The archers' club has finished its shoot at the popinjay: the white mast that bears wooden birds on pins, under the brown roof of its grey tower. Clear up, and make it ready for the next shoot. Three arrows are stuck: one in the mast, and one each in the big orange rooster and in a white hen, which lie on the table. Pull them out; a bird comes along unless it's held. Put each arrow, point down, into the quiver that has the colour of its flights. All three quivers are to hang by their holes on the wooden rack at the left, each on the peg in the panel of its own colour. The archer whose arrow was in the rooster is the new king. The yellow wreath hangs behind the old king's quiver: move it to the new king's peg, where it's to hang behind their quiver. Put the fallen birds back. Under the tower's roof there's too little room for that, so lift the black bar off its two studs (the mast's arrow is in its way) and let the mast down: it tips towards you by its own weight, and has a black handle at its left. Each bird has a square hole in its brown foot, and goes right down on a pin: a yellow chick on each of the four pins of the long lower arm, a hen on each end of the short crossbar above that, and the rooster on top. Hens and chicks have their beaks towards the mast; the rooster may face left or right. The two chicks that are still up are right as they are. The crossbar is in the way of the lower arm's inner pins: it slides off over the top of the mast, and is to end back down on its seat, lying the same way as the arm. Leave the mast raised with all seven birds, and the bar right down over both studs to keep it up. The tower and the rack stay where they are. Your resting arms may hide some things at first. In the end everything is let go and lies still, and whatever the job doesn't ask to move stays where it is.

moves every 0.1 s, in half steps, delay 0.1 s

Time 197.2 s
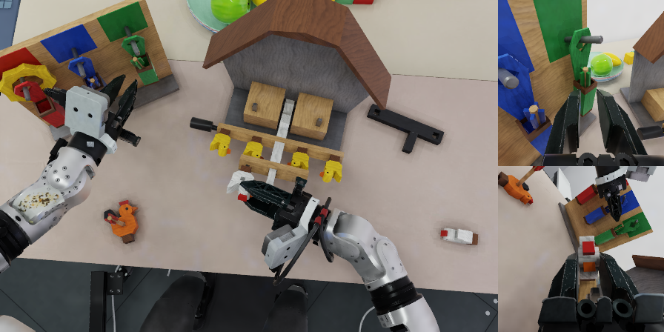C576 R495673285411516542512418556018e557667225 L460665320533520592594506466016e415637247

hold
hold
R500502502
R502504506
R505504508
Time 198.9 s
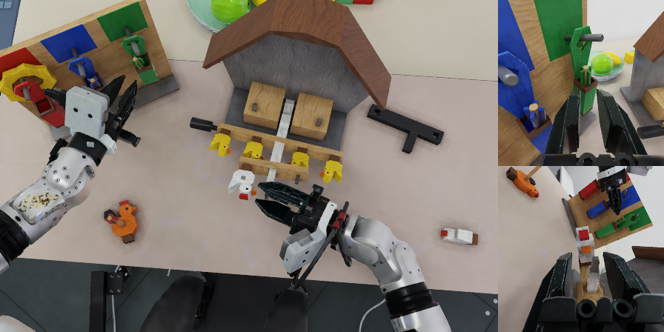C576 R505674283412522542507419558036e561661222 L459665320532520592594506466016e415637247

R565476487482500471500
R567478489478502470500
R569482489476504468500
R571486491476506468500
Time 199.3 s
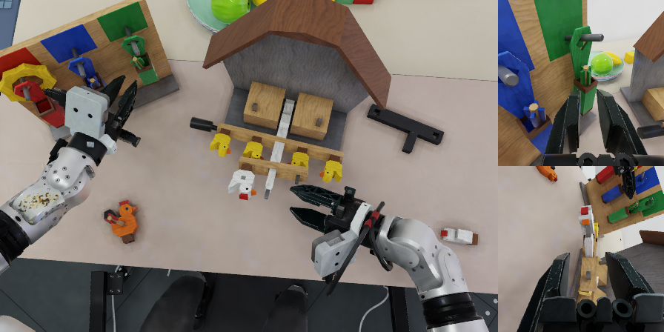C576 R517672280419545537491428568036e565649219 L459665320532520592594506466016e415637247

R572492493477508466500
R574498494477510466500
R576500494479512465500
R576506494479516465500
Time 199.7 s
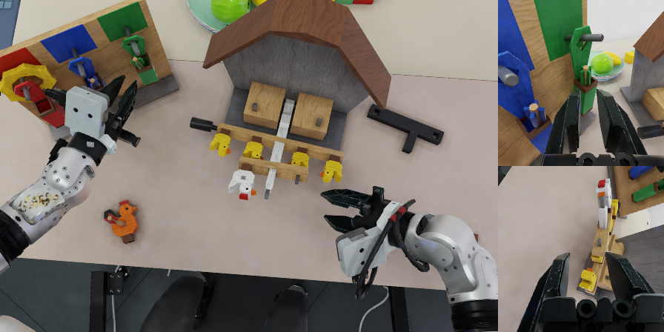C576 R529673278432566532479441578036e566639218 L459665320532520592594506466016e415637247

R576512494479516463500
R578516492477518464500
R578518492477520464500
R582518492479522461500
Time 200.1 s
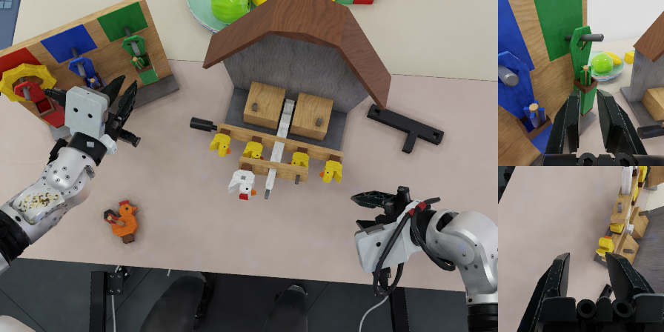C576 R541676276450582527475457586036e566634217 L459665320532520592594506466016e415637247

R582518492479524461500
R584518492479526461500
R583518490479528461500
R585520490481530463500
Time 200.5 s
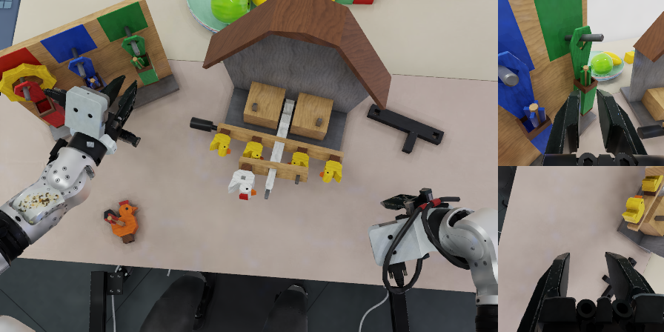C576 R554680274471594521478473594036e565633217 L459665320532520592594506466016e415637247

R585522488481530463500
R585524488481532465500
R585528488481534465500
R585534486479536467500
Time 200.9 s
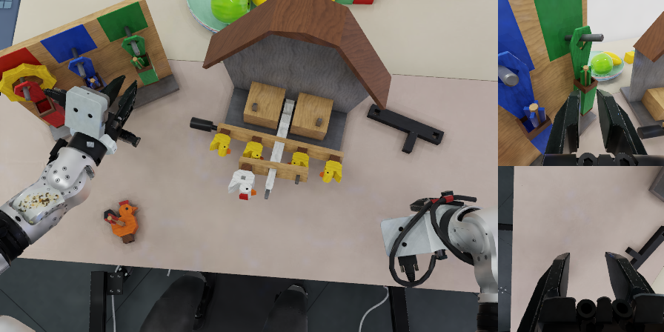C576 R567684272492599513488486598036e566634218 L459665320532520592594506466016e415637247

R587538485481538467500
R581538484482536471500
R575534484486534473500
R563528487488528479500
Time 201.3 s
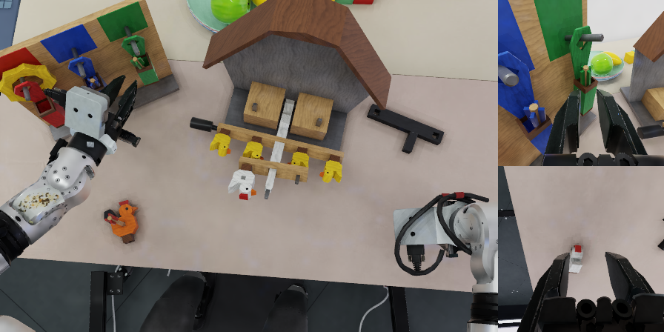C576 R579691270508600503505496600036e566638221 L459665320532520592594506466016e415637247

R545516489493520484500
R537512491493516486500
R535510491493514486500
R535510491493514488500
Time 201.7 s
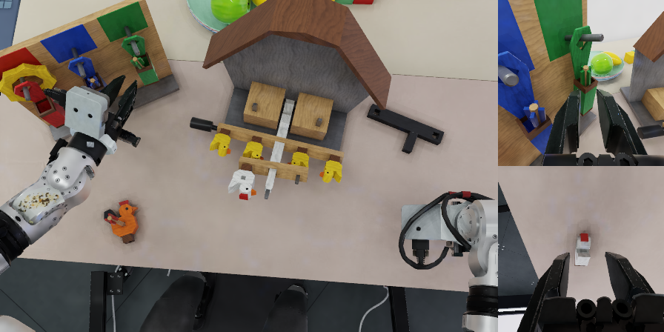C576 R584694269515599498513500599036e566641223 L459665320532520592594506466016e415637247

R531508490495514488500e499496508
R529506492495512490500e498494506
R527508492495512490500
R525512492495512492500
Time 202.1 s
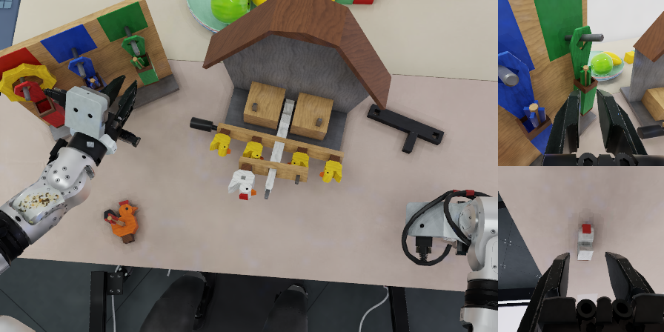C576 R588696268519598494519502598036e565642224 L459665320532520592594506466016e415637247

R525510492497512490500
R522502494499508492500
R518498497500506494500
R512498497
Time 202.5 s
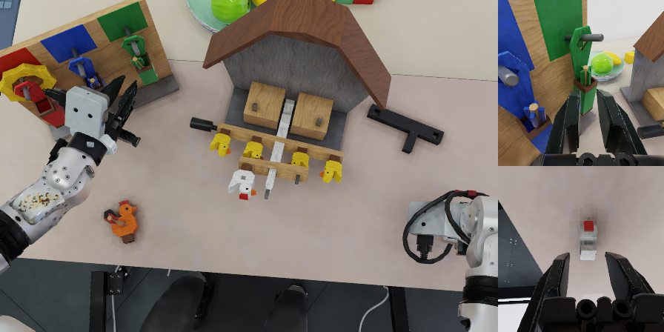C576 R589698267521597492522503597036e565642225 L459665320532520592594506466016e415637247

R512496497
R512496497
R512496497
R510496497
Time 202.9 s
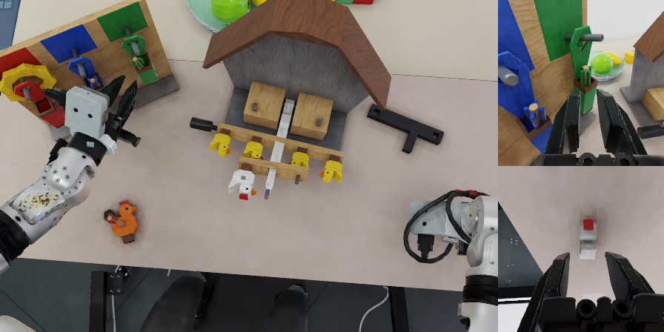C576 R590698267522597492523503597036e565643225 L459665320532520592594506466016e415637247

R504496500
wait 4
R502516500
R504530502502502502500
R506542500
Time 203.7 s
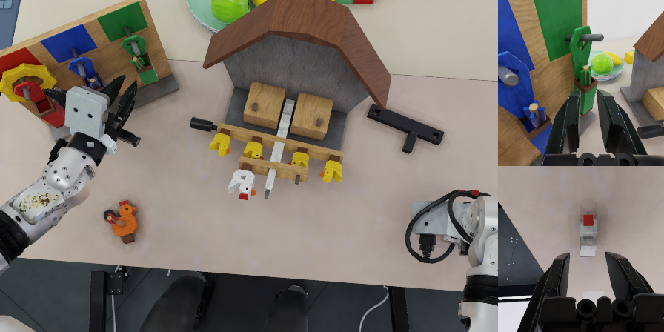C576 R591699267522597492524502597036e565643226 L459665320532520592594506466016e415637247

R508544497
R508534495
R506526496
R504516496
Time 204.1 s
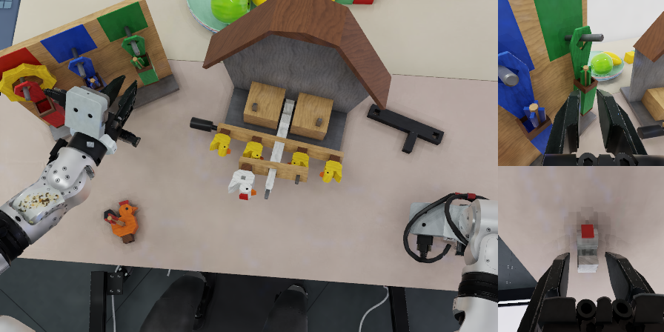C576 R592704267522597493525501597036e564646227 L459665320532520592594506466016e415637247

R500512496
R498508496498500502463
R498506498498500502463
R498506498498500502477
